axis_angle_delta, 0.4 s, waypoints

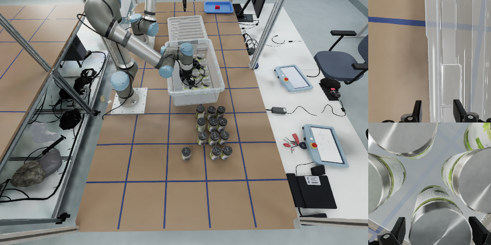R 441 -295 96, 0 -1 -100, 63 -77 0, 80. L 432 801 97, 0 -1 -100, 9 -100 1, 44. Camera 427 -1133 997, -1 50 -87, 100 -1 -2

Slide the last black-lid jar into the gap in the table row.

right position: -0.1 -1.6 8.3; rotation: 0.00 0.00 -1.00 1.2; gripper: 4.6
left position: 0.0 0.0 0.0; gripper: 4.4
